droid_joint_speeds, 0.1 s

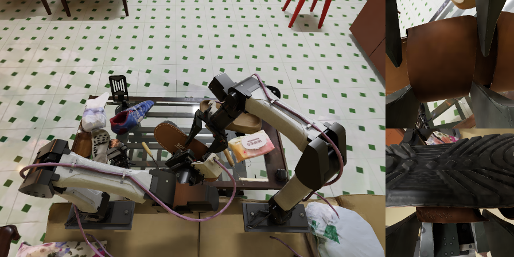R joints 37 93 83 -70 -46 53, 148 -19 331, -34 65 -68, -32 -76 -57, 73. L joints -95 86 63 -41 -69 -21, 130 15 299, 92 -23 -32, -39 -67 -63, 57. Camera -177 0 948, 54 -1 -84, 1 -100 2

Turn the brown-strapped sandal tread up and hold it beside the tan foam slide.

[-0.02, 0.03, -0.02, 0.01, -0.04, -0.05, 0.16, -0.01, 0.01, 0.00, -0.01, 0.00, -0.02, 0.81]
